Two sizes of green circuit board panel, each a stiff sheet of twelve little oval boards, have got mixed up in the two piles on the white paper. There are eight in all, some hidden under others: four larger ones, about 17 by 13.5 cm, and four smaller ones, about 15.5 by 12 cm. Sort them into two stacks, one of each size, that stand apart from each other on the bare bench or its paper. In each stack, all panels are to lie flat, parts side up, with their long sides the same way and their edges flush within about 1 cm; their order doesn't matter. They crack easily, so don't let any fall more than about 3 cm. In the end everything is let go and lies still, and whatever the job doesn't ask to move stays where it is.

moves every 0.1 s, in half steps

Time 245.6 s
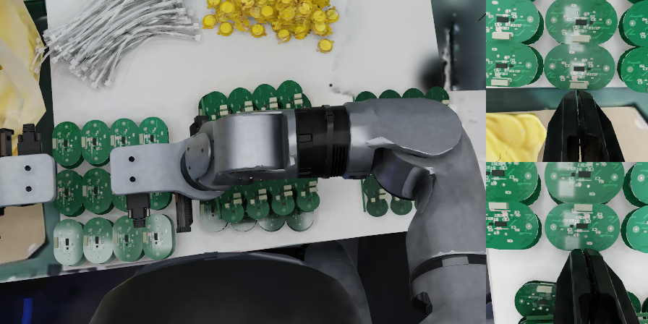C581 R480677273460592494492503600000e536621274 L445675269542591504511500401000e421600235

R496500502506496504500 L489510487
R498500500504494504500 L487510485
R502500500504496502500 L483510485
R502500498504496502500 L481508485494498502500
R504500500504496500500 L481508485494496504500
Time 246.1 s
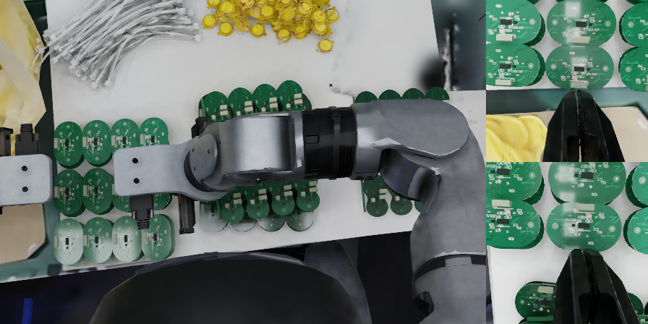C581 R480677272458590494491503600000e538622274 L445675269544590505509501400000e421600235

R504498502506496500500 L479508482494496504500
R504496504506496498500 L479508482494494506500
R508462503506500498500 L479472486494498506500
R512430503504504498500 L481438491494500506500
R508436501 L485448491494498504500
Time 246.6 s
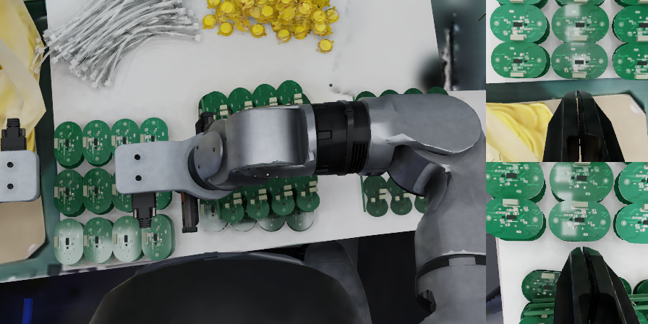C581 R481670272458590495493502600000e539620275 L444668270543590504507502400000e421597233

R502466500 L491482487492496501500
R502490502 L491506485492494503500
R500496504 L487508489494494504500
R500496504 L487508489494494504500
R500498504 L485506491496494504500
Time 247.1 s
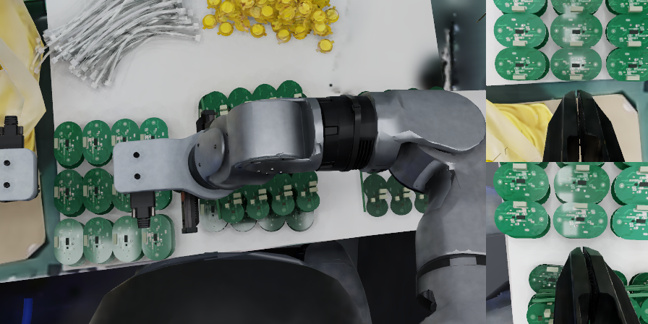C581 R482668272458591495493502600000e539619275 L444666269543590503506500400000e421596232

L489506491496494504500
L490504493496496502500
L494504496
hold
hold
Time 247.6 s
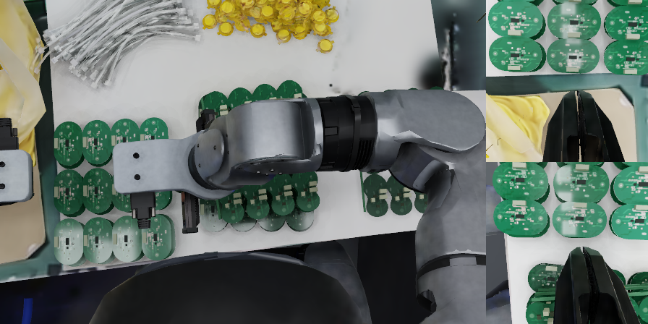C581 R482667272458591496492501600000e539619275 L442667268542591502509498400000e421595232

hold
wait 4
R512500503 L512500503
R522500508500498500500 L524498506500498500500
R529498508 L534498506
R534502506 L537496511
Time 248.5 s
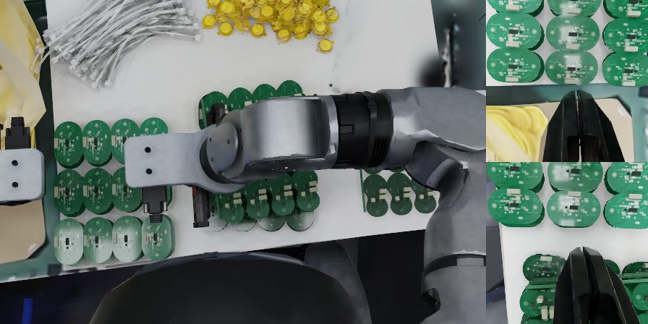C581 R485667274458591496492500600000e543617275 L446667268542591501509497400000e421596233

R534502504 L535498511
R534504506498496500500 L535496513502498500500
R532504504 L535496511
R530504504 L533496510
R528502504 L533498510
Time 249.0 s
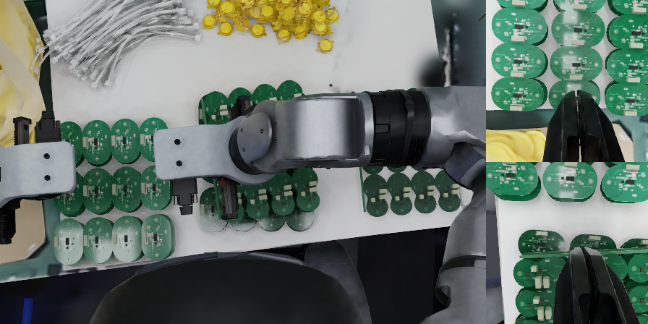C581 R491667276458590495491501600000e550615275 L453667270542591501510497401000e422597235

R532502506 L533496510
R534502506 L535496511504498502500
R534504506500498498500 L535496511
R534504504 L535496511
R534504506498496498500 L535496511
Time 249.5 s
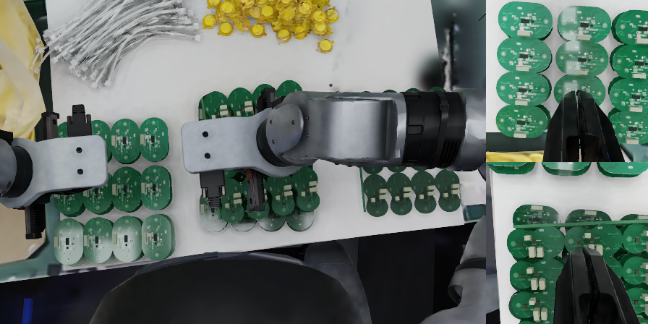C581 R498666278458591496490500599000e556612273 L460667271542591503512497401000e422598238

R534504506 L535496511
R532504506 L533496510502498500500
R532504506 L531494512
R534504506 L531494512
R536504507 L535494511
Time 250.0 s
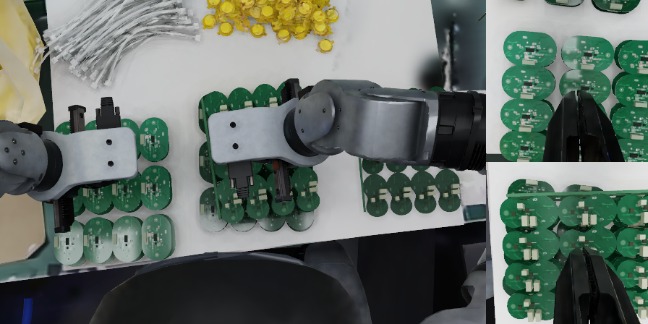C581 R504666280458591495489500599000e561609271 L467667273542591503513497401000e423600243

R536504505498498500500 L535496511
R536506505 L535494511
R536506505 L535494513502498500500
R536506505 L533494512
R534506506 L531494510
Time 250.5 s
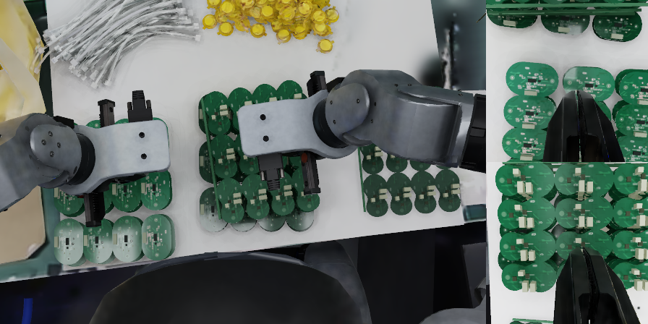C581 R511666282457590495487500599000e566606267 L475667274542591503514496401000e425603248

R532506504498500498500 L527494510
R530506504 L527494510
R530506504 L525494512
R528506504496500500500 L523492512
R526506504 L519492511
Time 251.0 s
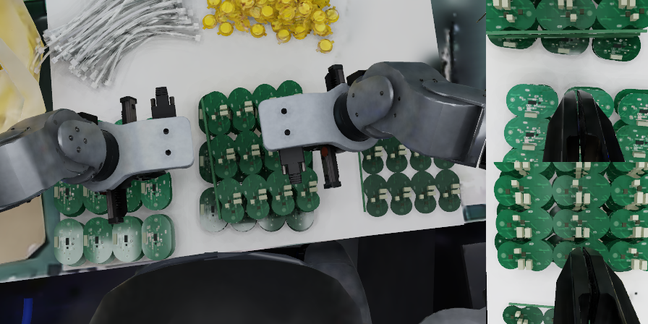C581 R516666283457590494486500599000e569605265 L480667275542591502514496401000e428605253

R524506502 L517494511506498500500
R524506502 L517494511
R522508502 L517494511
R522508502 L515492509
R520506501 L513492511
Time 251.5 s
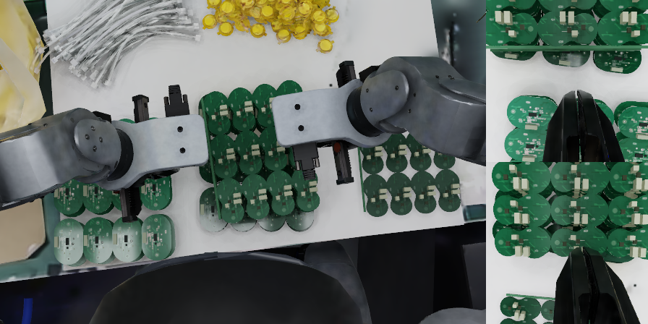C581 R518666284457590494485500599000e571604264 L483667276542591503515496401000e430606255

R520506501 L511492511
R518506499498502498500 L513492511
R518506499 L511492511
R518506499 L511492511
R518508499 L511494511
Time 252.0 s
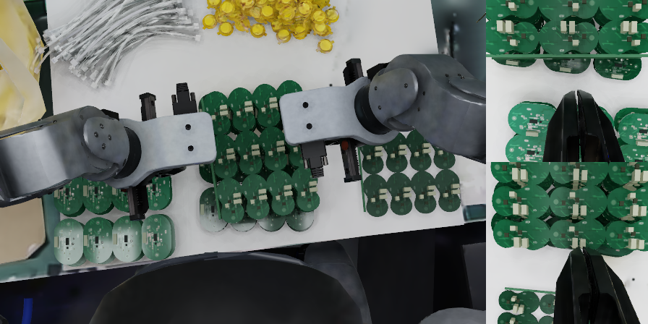C581 R520665285457590494485499599000e571603263 L485667276542591503516496401000e431606257

R520508499 L513492511
R520506499 L511492511
R520506501 L511492511
R518506499 L511492511
R518508499496502498500 L513492511
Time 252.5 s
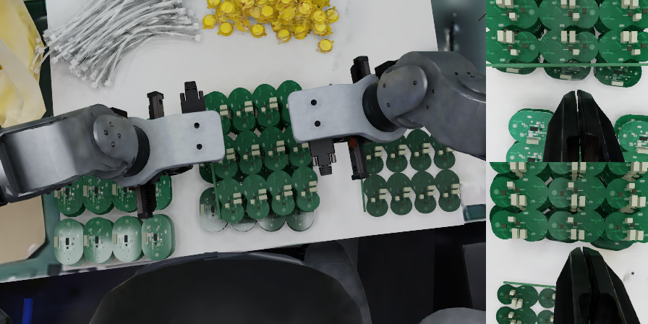C581 R522665285457590494485499599000e572603262 L487667277542591503516496401000e432607258

R518506499 L511492511
R516506499 L507492511
R512506499 L503492508
R510508497 L503492508
R510508497 L503492508
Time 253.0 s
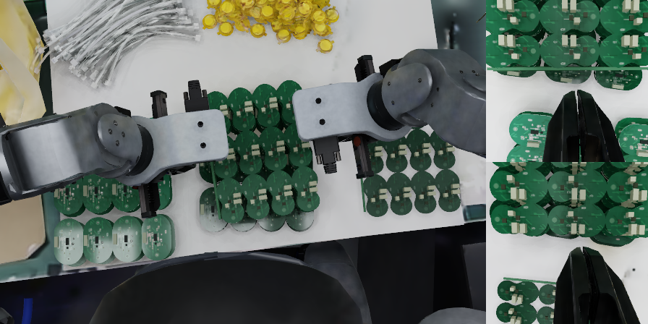C581 R523666285457590493485500599000e572603262 L487667277541591503516496401000e433607259

R508506497 L503492508
R504502500 L504494506
L502496504
hold
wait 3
R498508498 L504510500
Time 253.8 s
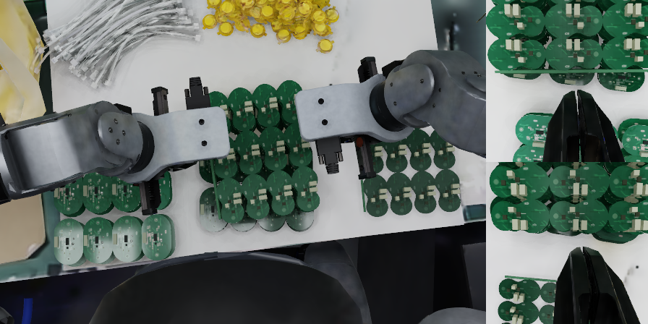C581 R524666285458590493486501599000e572603261 L488666278542591505515498401000e433607259

R494516498 L508518501
R492522497 L508524503
R492518499 L502522502
R494516500 L500520502
R494516500 L502520500
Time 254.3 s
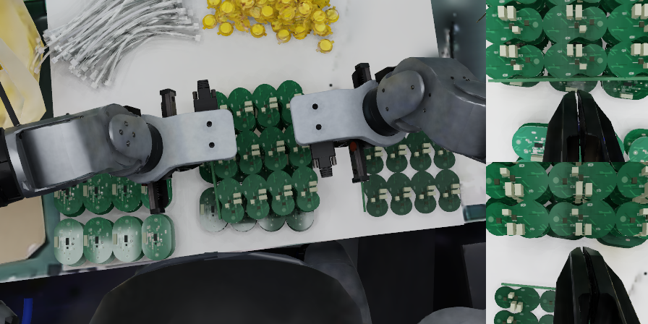C581 R523670285458590493486502599000e572605262 L489669278542591505515499401000e434609260

R494518500 L502520498
R496512500 L500516498
R492506499 L502510500
R490502499 L506506500
R486500499 L508504499
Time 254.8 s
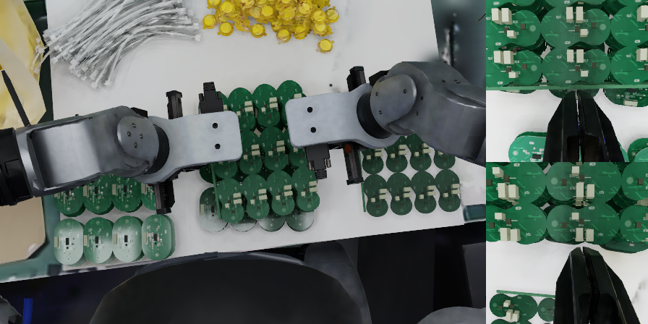C581 R522672285458590493486501599000e571607263 L491671278542591505514499401000e435611261

R486500497 L508504499
R484498497 L508502501
R484496499 L510500501
R486496499 L508498501
R486494499 L508496501
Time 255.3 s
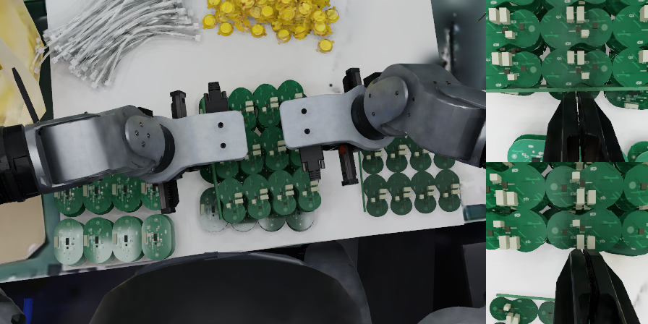C581 R521673284460591493486502599000e570607264 L491672278540591505515499401000e437612262

R486494499 L508496501
R486486499 L508488501
R486478499 L508480501
R486474497 L508478499
R486476497 L508480497
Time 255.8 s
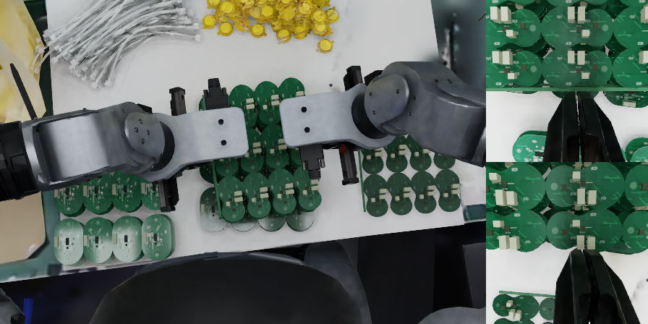C581 R521671284460591493487501599000e570606264 L491670279540592505515499401000e437610262

R486482499 L508486497
R486486499502496504500 L506492498
R488490499 L508494499
R488490499 L508494501
R488490501 L508496499
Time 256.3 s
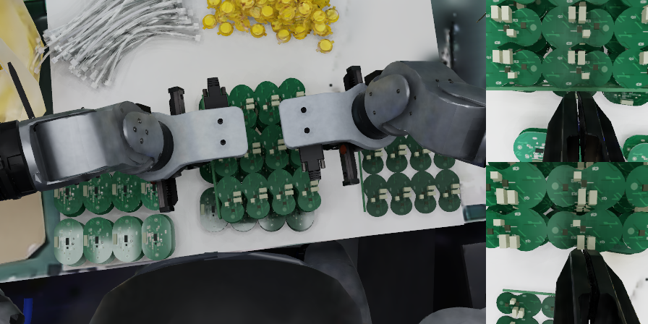C581 R521670284460591493486502599000e570606264 L491669279540592505516499401000e436610262

R488492501 L508496499
R488492501 L508496499
R490494499 L508496499
R490494499 L508496499
R490496497 L508496501
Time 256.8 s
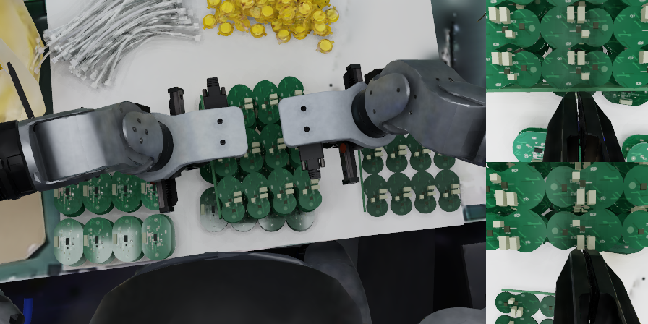C581 R521670285460591494486501599000e571605263 L491669279540592505516498401000e437610262

R490496497 L506496500
R504496498 L518496501
R516498497500500504500 L530498502
R524498498 L538498503
R524502496 L538498505500502498500
R524502496500498504500 L538496507
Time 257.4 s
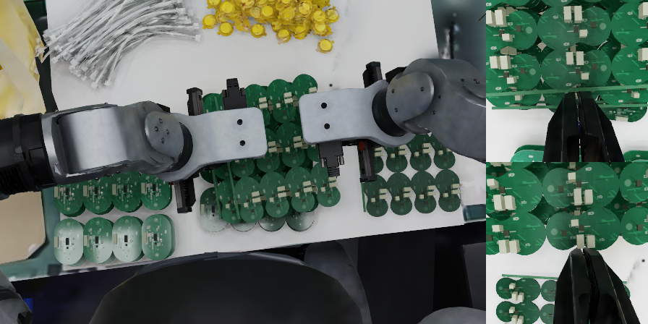C581 R526669285459591495489500599000e573604260 L496669278540592504515498401000e440611265

R527504494 L538496507502502498500
R527504492498498502500 L540496507
R519504491 L532496506502502498500
R519504491498498502500 L532496506
R521504489 L534496506
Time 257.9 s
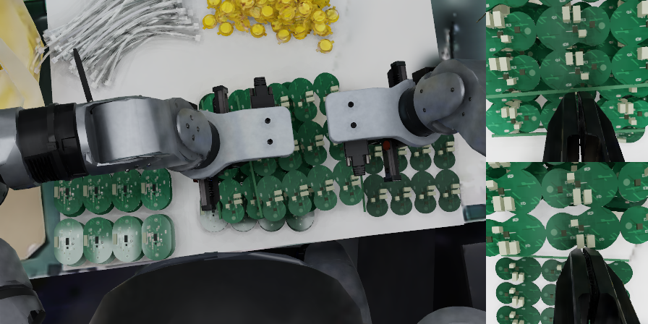C581 R533669286459591497490499600000e576602257 L503669279540592503513498401000e446613268

R529504490496500502500 L540496507502502496500
R529504490 L539496509
R529504490 L539496509502504498500
R529506490498498504500 L539496509
R527506490498500504500 L540496507
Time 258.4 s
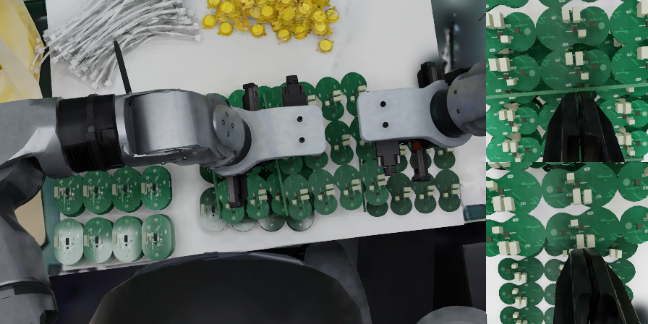C581 R540669286459591498492499600000e578600254 L510669279540592502511498401000e453614271

R519506489 L532496506
R519504489 L532496506502502496500
R523504490 L533494508
R529506488496500502500 L542494507
R531506490 L541496509502502496500
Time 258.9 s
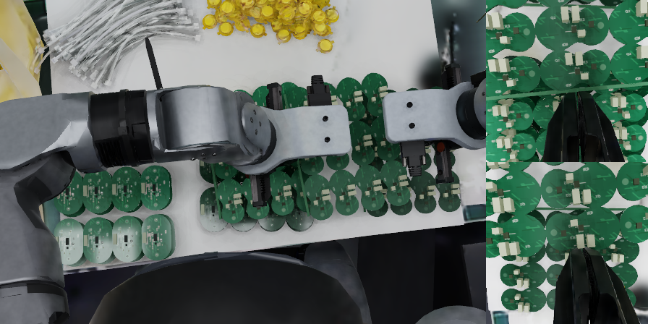C581 R546669285459591498494499600000e579600251 L516669279540592501510497401000e459615272

R531506488 L541496509
R531506488 L541496511504504496500
R531506488496500502500 L541496509
R523506490 L533496510
R523506488 L533496508
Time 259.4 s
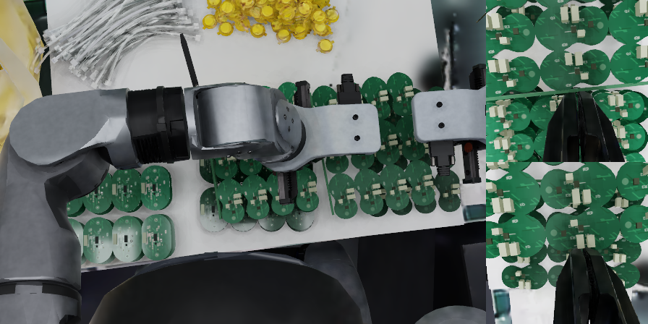C581 R553669286459591499495499600000e579599250 L523669280540592500508497400000e466614273

R525506488 L535496509504502498500
R531506486496500502500 L541496509
R531506488 L541494509504504496500
R531506488496502502500 L541496509502504496500
R531506488 L541496511504502496500
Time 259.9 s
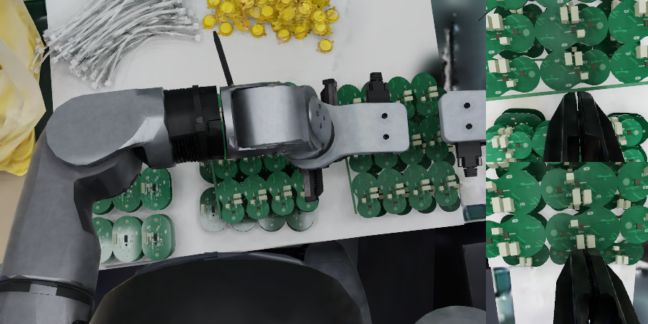C581 R560669285459591500496499600000e580599249 L530669280540592499506497400000e473614273

R531506488496504504500 L541496509504502496500
R523504490496502504500 L533496510
R515516489 L523508510
R507528488 L518520507
R507538488 L516528507
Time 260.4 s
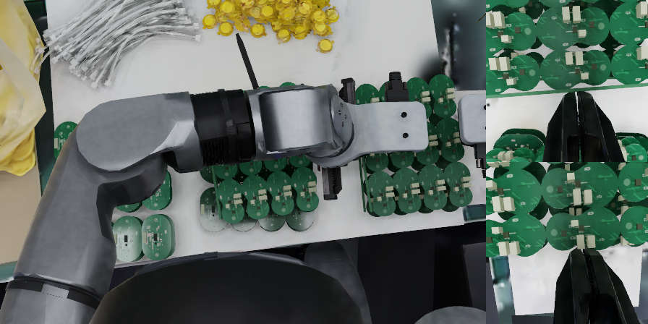C581 R564672285459591500498499600000e580601249 L534671281540592499506497400000e478614272

R509538489 L516530505
R509538489 L516528505
R507528488 L514520503
R503518488 L512510503
R501512486 L510504501
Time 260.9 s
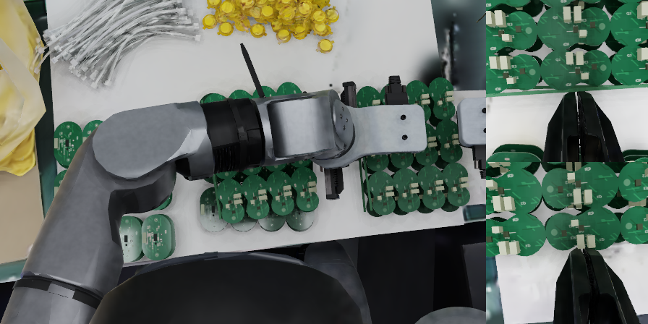C581 R566676286458591501498498600000e579606251 L535676282540591500506497400000e479617270

R499512486 L508504501
R501514486 L506504498
R501514486 L506506498
R503516484 L504508498
R505516484 L502510498
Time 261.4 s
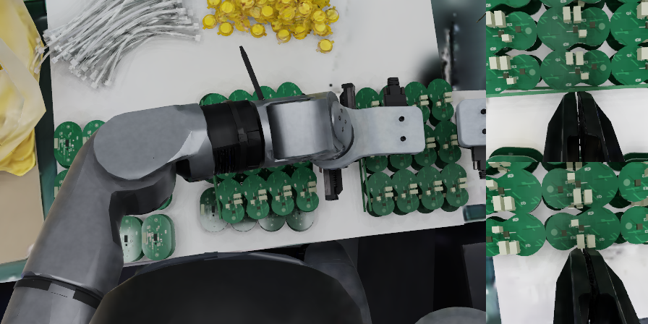C581 R566678286458591501498498600000e578607251 L535677281541591500506497400000e479617270

R509514487 L500508500
R511510487 L498504500
R515508487 L494504500
R517508485 L492504499
R519508487 L490504499
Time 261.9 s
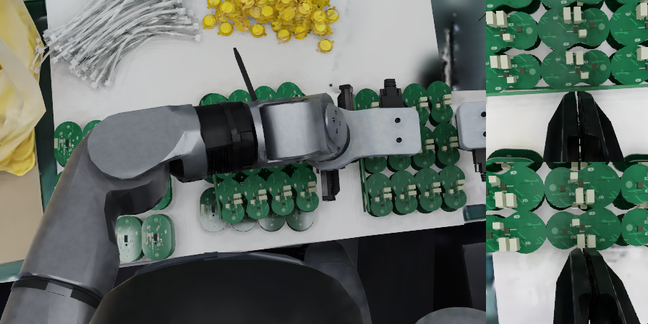C581 R566678285456590499495499600000e578608252 L535678281543590500505498400000e478618270

R519508489496504498500 L488506499
R519506489496504498500 L488504499
R521502491496504496500 L488504501
R520466495496502494500 L486470501500498506500
R522434500494500494500 L482438501500494506500
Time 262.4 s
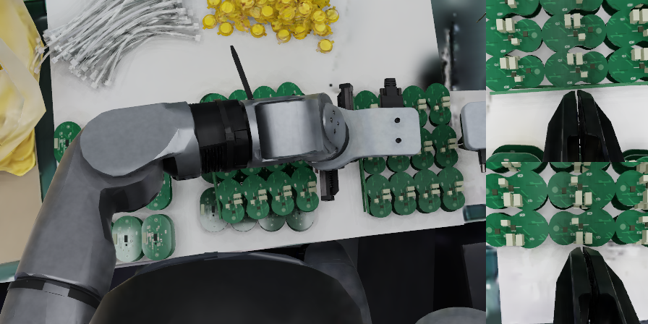C581 R566675286455589498493498600000e578607251 L535674282544590501505499400000e477617271

R518444499496502496500e511468483 L484448499500494506500
R515480493494504496500 L486480493498496506500
R517500493496506496500 L488502497
R520502495497504492500 L490504499
R523506492497506492500 L490506499
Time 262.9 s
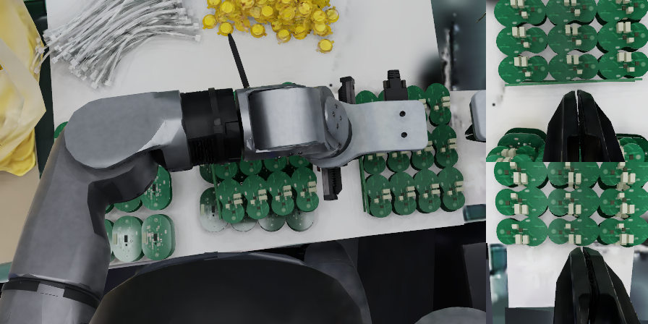C581 R566669286455589498491498600000e579604250 L534669281543590501507498400000e475614272

R523506492495506492500 L490506501
R517506491496504496500 L492504501
R512504495 L494504500
R506504494 L496502500
R502502498
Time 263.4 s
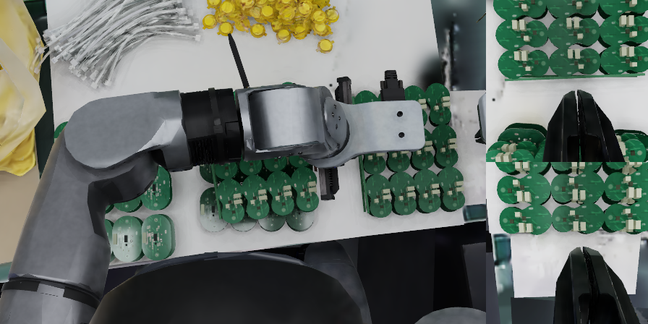C581 R568670285457590497493500600000e579604249 L533669281541591502507499400000e475614272

hold
hold
hold
hold
R486500499 L488500499
R476500500 L476500498
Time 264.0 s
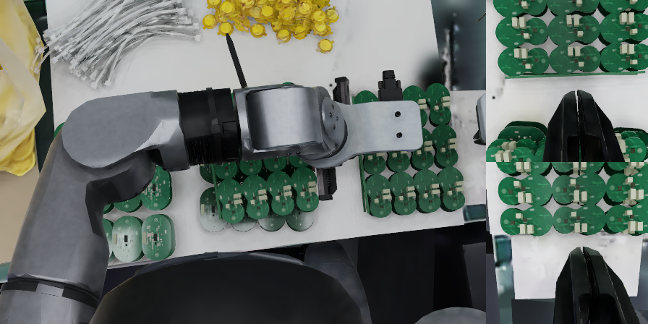C581 R567670285456590497493500600000e579604249 L532669281541591502508499400000e474614272

R468500500 L468500498
R470498502500498498500 L468498496500500498500
R470496502 L470498494
R468498502 L470496494500498498500
R470498502500498496500 L472496494
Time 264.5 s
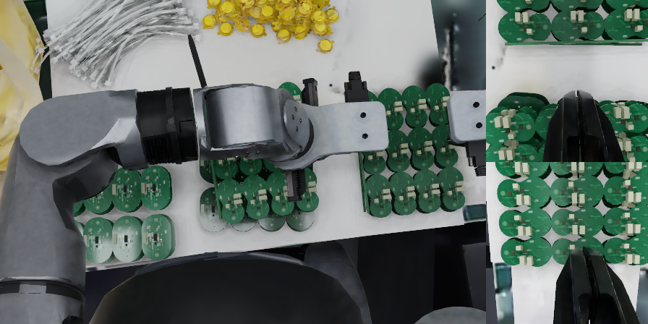C581 R560670285456590496493501600000e580602249 L524670281541591503509499400000e466615273

R474498500 L476496496
R474498502502496498500 L476496496
R472498502 L474496496500498498500
R468498504 L470496496
R464496501 L470496494
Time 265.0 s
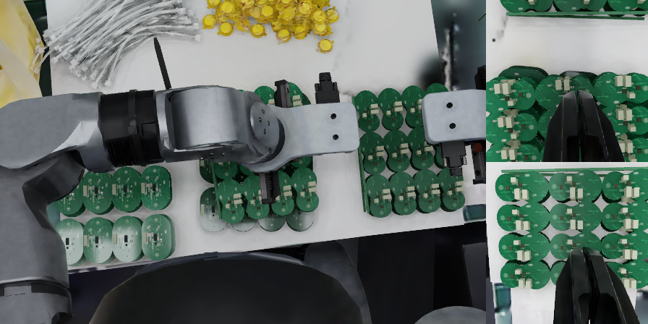C581 R553670285456590496492501600000e579601250 L517670280541591503511499401000e459615272

R464498501500496498500 L472496496
R464498503 L472496496500498498500
R464498503 L472496496
R470498504502496498500 L474496494
R468496504 L476494496
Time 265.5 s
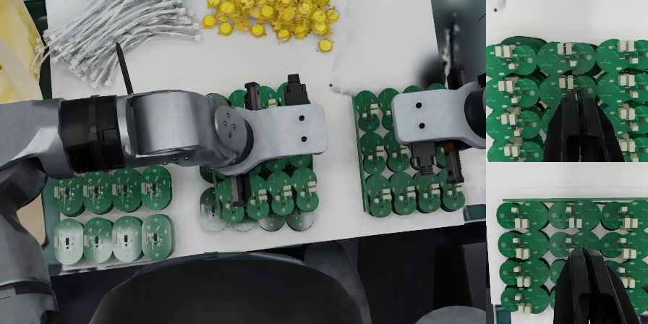C581 R547670285457590494491502600000e579601251 L510669280541591504512499401000e452614270

R466496506504496500500 L476496496500500498500
R464496503 L472496498
R462496505504496500500 L470498498500498498500
R462494505504494500500 L470498498
R462494505504494500500 L470500496
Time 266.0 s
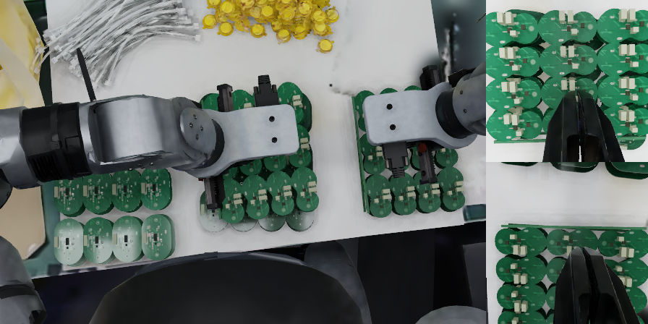C581 R540670284457590493489502599000e578602253 L503669279541591504514498401000e446613268

R464494505 L472498498
R466494506 L474500498500500500500
R468494506 L476500498
R468492506 L476500498
R467492508502496502500 L478500498502498500500
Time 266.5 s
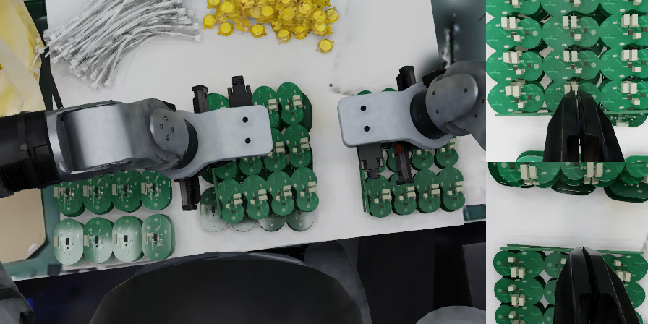C581 R534670284458591493487502599000e576604256 L497668279541591504514498401000e440611265

R472492506 L482500499
R473492506 L484500499
R477492506 L484500501
R475492506 L484500499
R477492506 L486502499
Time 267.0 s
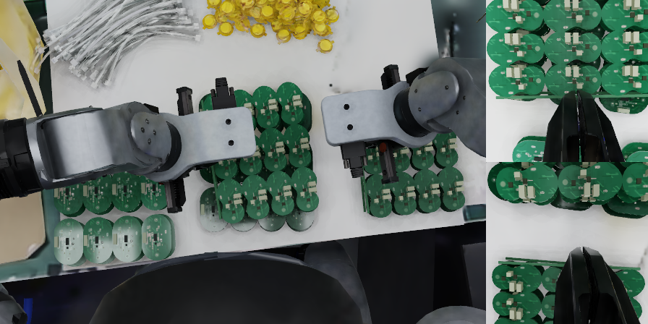C581 R530670284458591492487503599000e575605258 L493668278541591505515499401000e437610263

R477492506504496502500 L488500499
R479490507506496502500 L490502499
R479490507506496502500 L490502499
R481490507 L490502501500498500500
R481490507 L490500501
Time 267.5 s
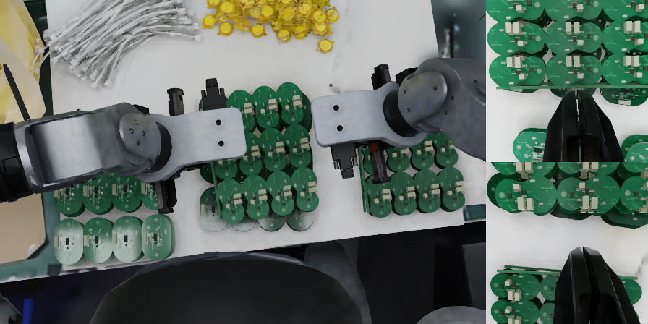C581 R528670284459591492486502599000e574605259 L491668278541591505516499401000e436609261

R481492507 L490500499
R481492507e496510504 L490500499
R481490507 L490502499
R483490507 L490502501
R485492509504496500500 L490502499
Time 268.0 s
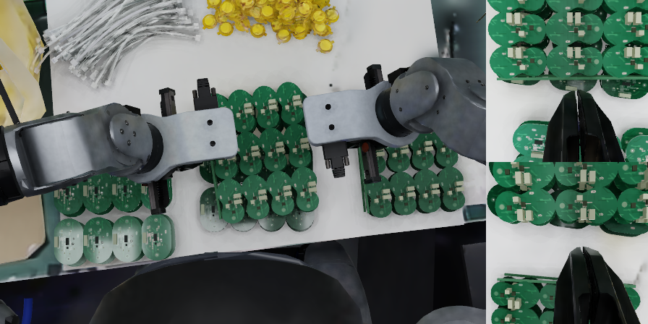C581 R526670284458590492486503599000e573607260 L489668278541591505516498401000e434609260

R483492507504496500500 L490502499
R483492509506496500500 L490502499
R487492509506498500500 L492502499
R487492507506496502500 L496502502
R491490507506496502500
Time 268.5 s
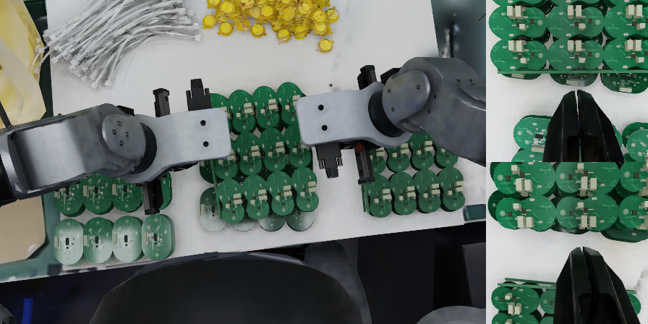C581 R525670284458590491486504599000e573607260 L488668278541591505516499401000e433608259

R491490507506496502500
R491490507506496500500
R491492509506498500500
R495494508
R496496504
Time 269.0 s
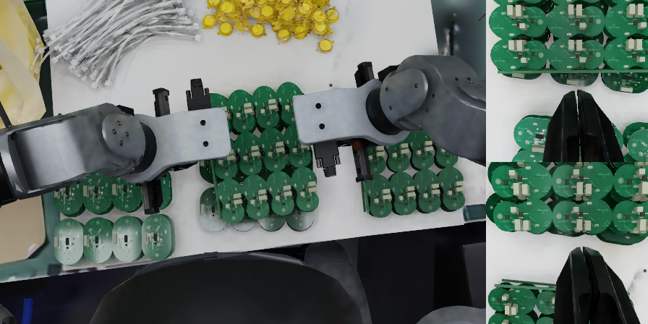C581 R524669285458590492485502599000e572607261 L488668278541591505516499401000e433609259

R498498502
hold
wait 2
R496508502 L502508500
R494516502 L506516498
R494524500 L508522501
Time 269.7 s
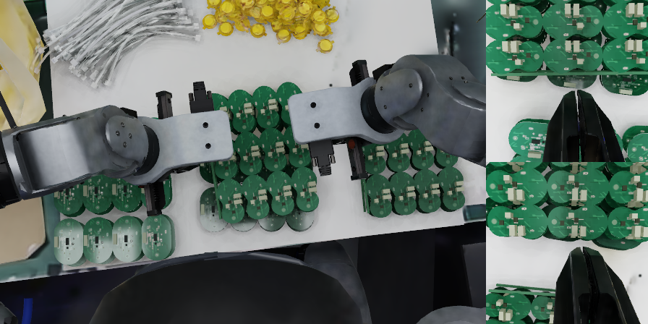C581 R522670286458590494485500599000e572608261 L488670278541591504515498401000e434610259

R498522496 L506516502
R500522494 L504516504
R498522494 L502514502
R498524494 L504516502
R501518492 L502510502
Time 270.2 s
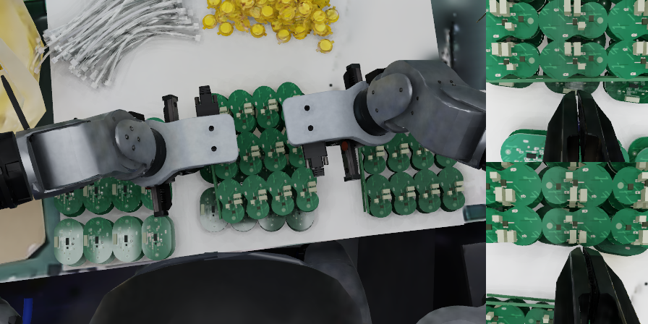C581 R521674286458590494485500599000e571611262 L490674278541591505516498401000e435612260

R499512492 L504506502
R495506492 L506502504
R493506491 L510500503
R491504489 L510500503
R491502491 L510498503
